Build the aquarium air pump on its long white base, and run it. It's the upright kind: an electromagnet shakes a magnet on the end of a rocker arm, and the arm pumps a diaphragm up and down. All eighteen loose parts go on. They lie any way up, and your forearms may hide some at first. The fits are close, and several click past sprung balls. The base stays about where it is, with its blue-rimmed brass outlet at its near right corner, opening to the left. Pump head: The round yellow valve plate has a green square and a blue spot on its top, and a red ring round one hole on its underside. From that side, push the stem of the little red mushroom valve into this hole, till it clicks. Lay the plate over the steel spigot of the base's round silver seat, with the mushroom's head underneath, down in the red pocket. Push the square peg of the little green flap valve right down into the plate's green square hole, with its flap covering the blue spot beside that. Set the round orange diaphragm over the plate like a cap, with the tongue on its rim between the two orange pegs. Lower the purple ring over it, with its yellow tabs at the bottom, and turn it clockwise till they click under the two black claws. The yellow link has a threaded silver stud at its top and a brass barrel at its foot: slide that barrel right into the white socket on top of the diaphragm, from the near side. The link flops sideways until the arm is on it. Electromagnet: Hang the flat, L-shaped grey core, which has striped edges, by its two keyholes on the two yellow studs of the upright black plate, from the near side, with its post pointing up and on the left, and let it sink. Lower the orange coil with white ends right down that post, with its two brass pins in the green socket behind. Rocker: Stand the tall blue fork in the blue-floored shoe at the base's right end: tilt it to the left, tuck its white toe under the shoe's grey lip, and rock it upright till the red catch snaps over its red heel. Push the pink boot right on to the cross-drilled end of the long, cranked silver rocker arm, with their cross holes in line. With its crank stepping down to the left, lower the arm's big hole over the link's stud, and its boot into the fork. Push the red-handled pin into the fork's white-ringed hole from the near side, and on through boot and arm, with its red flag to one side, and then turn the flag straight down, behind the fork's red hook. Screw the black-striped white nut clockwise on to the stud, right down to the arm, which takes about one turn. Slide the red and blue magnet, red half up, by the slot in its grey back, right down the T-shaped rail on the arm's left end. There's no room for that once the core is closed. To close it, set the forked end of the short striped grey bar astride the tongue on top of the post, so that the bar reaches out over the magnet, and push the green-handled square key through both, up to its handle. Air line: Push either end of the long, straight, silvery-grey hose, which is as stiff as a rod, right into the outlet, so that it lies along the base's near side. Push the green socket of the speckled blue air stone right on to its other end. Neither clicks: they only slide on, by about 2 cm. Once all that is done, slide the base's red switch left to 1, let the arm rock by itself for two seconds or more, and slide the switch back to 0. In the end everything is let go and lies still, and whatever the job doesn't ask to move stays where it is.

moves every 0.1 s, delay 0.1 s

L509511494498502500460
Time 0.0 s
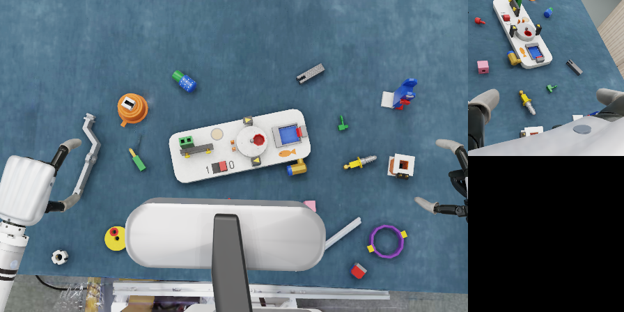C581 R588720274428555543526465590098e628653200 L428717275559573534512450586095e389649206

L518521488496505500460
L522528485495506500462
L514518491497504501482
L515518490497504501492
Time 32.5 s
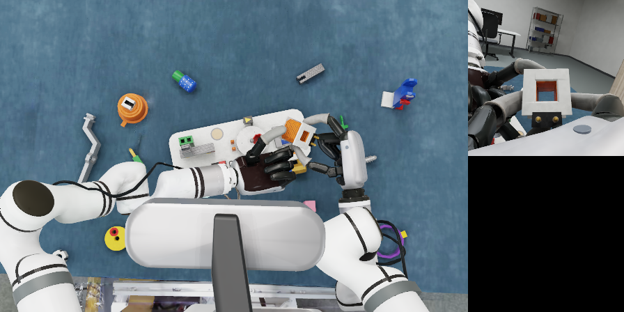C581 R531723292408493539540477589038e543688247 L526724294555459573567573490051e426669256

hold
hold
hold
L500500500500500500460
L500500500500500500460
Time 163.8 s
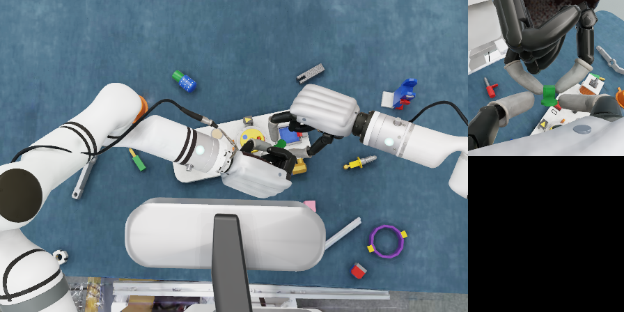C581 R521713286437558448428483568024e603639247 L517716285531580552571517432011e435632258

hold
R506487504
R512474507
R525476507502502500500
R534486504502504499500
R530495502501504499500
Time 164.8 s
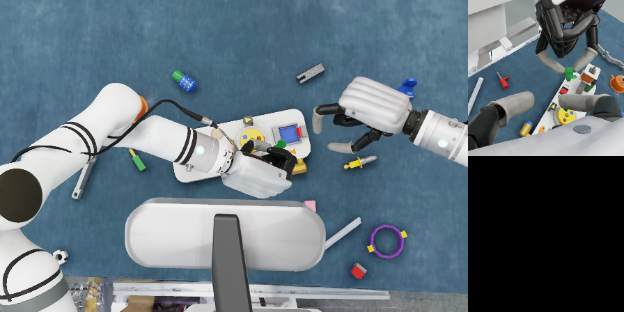C581 R540704287432558455435481574024e609632238 L517716285531580551571516432011e435632258

R537503497501507500500
R537504498501507500500
R537503498501506500500
R538504497501506500500
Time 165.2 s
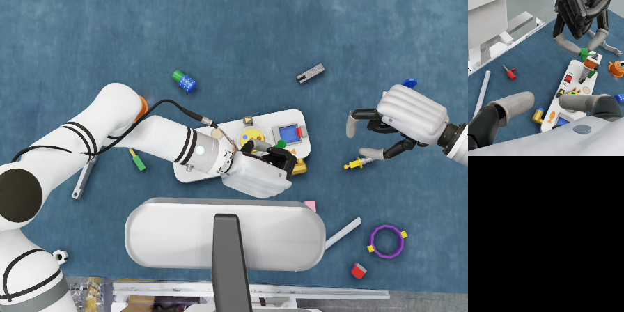C581 R553705286428558462442480579024e614632233 L517716285531580551571516432011e435632258

R537504497501506500500
R537504496501507500500
R536504496501507500500
R534504497501506500500
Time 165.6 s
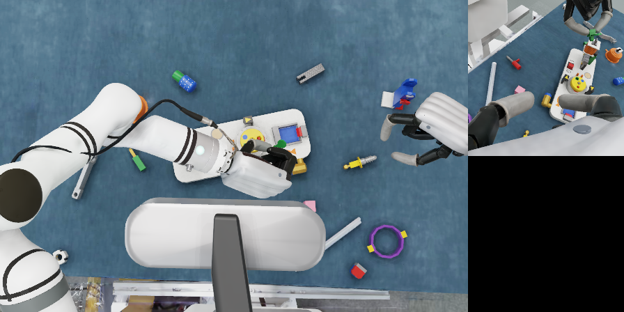C581 R568706284425558470449478583025e618634228 L517716285531580551571516432011e435632258

R521503499500504500500
R517503498500503500500
R517502498500503500500
R518503498500503500500
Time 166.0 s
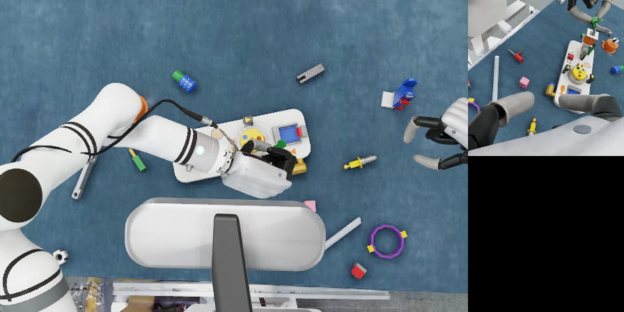C581 R577707283423559474454477586025e620636225 L517716285531580551571516432011e435632258

R514503499501502500500
R511503499
R509503499500502500500
R508502499
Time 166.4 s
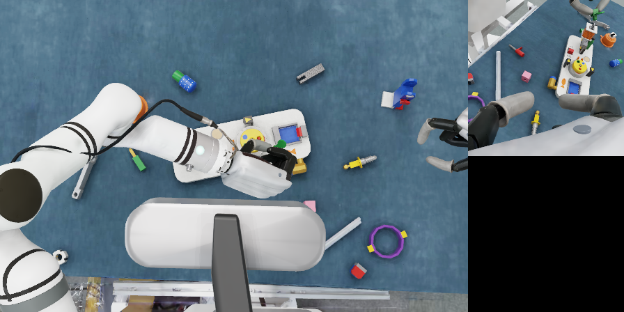C581 R582707283423559477456477587025e621638224 L517716285531580551571516432011e435632258

R509502498
R508502499500502500500
R507503498
R504502499
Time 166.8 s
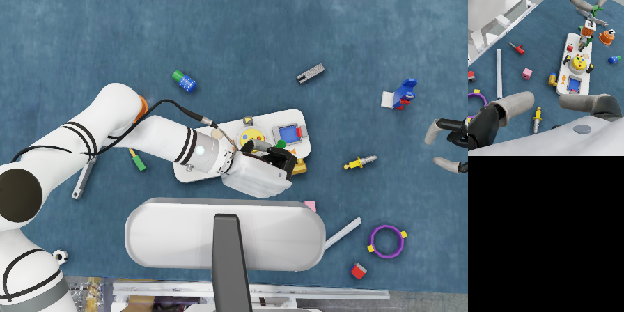C581 R585707282422559479458476588025e621639223 L517716285531580551571516432011e435632258

R502502499
R501502499
R501502499
R501502499
R501502499
hold
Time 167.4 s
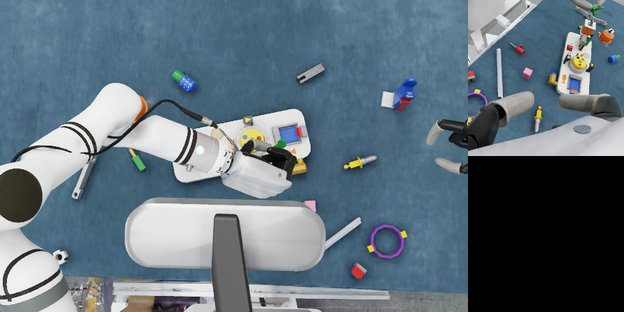C581 R586707282422559479459476588025e622639223 L517716285531580551571516432011e435633258

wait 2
L499502501498498501493e501501501
L497509506492492502493e502504502
L494519512485484502493e504509504
L491528517479476503493e505514506
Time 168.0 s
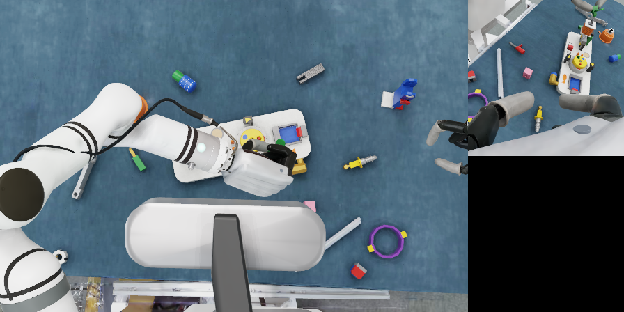C581 R586708282422559479459477588025e622639223 L516718286525585546576512437011e435634258

L487535517473471504493e506516506
L486538517471468504493e507518507
L484539515470467504493e507519506
L485537512470468503493e507519506
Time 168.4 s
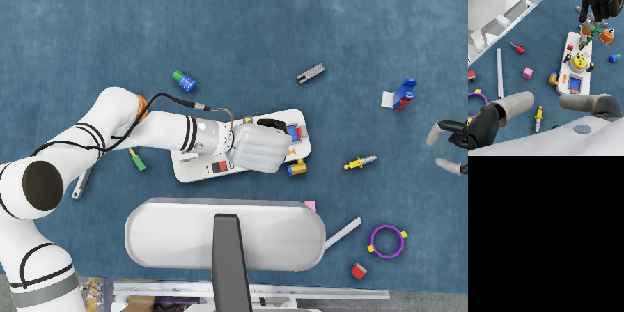C581 R586708282422559479459477588025e622639223 L511734292505599510597498478011e438641261

L487534510474470502493e507519505
L489529508478474501493e506516504
L491522505483480500493e505513503
L494513504490488500493e503508501
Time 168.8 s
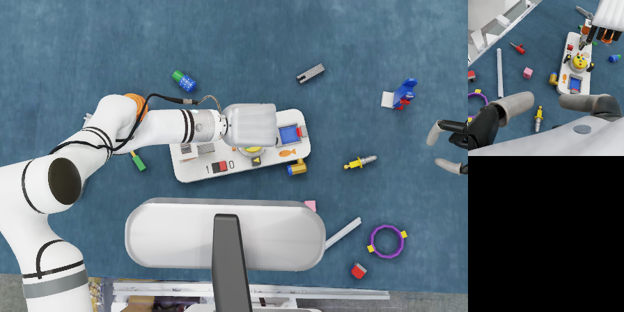C581 R586708282422559479459477588025e622639223 L508744295504598481599498512011e441646262

L497506501496495500493e501503501
L498502501
hold
hold
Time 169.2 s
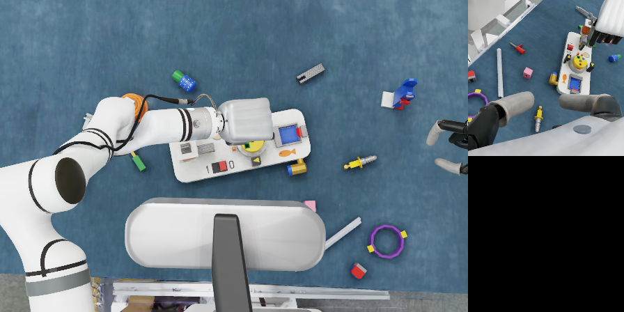C581 R586708282422559479459477588025e622639223 L506746295506597475598499520011e441649263

hold
L500511500
L500518500
L500520500
L500511501
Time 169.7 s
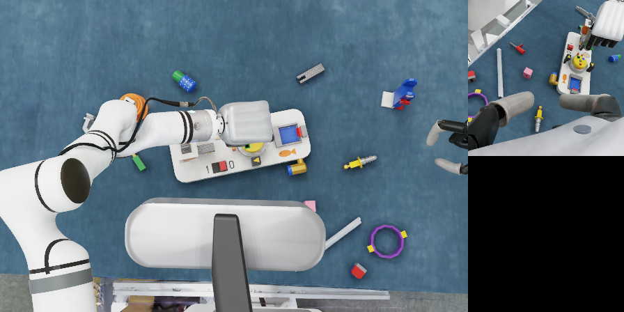C581 R586708282422559479459477588025e622639223 L506751295506597475598499520011e442652263

L500508501
L500508501
L499510500
L500508500
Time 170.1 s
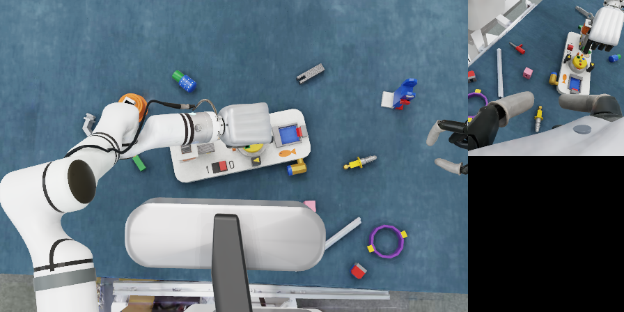C581 R586708282422559479459477588025e622639223 L506755295506597475598499520011e442656263

L500507501
L500507501
L499508501
L500505500
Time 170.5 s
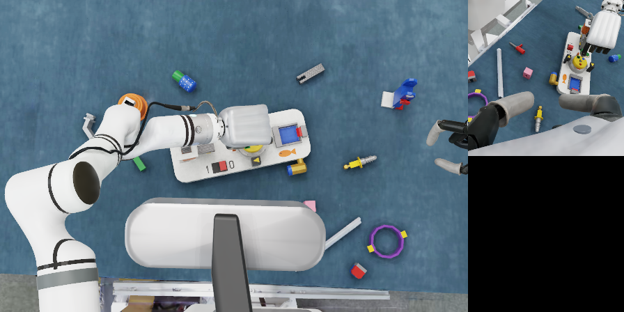C581 R586708282422559479459477588025e622639223 L506758295506597475598499520011e443659263

L500502500
hold
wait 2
L500500502
L500499504501500501493
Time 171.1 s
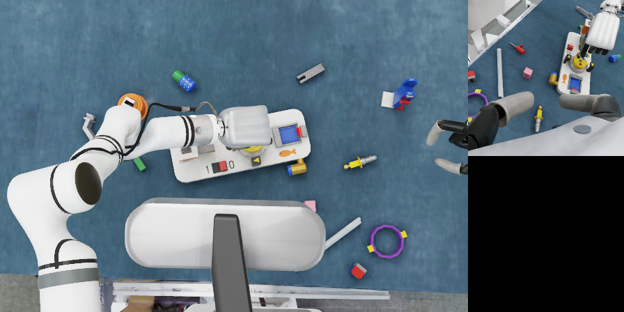C581 R586708282422559479459477588025e622639223 L506759295506597475598499520011e443660263

L499502503
L499504502
L499507501
L500507500
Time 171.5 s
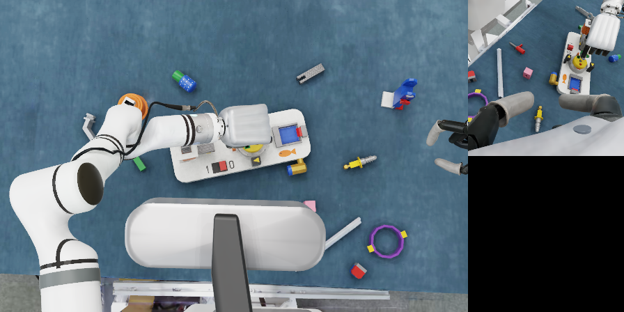C581 R586708282422559479459477588025e622639223 L506760296505597476598500520011e444661263

L500507500
L500507500
L500505500
L499505499
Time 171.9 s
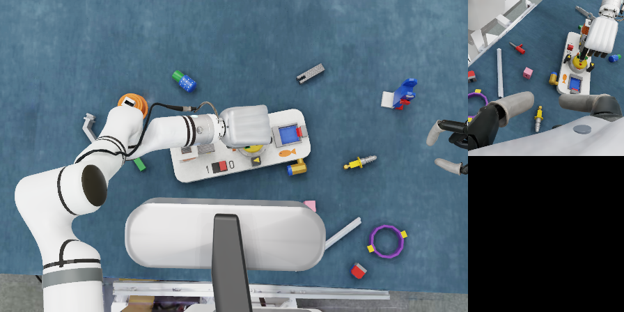C581 R586708282422559479459477588025e622639223 L507762296506597476598499520011e444664262

L497506498
L497506498
L497506498
L497505498
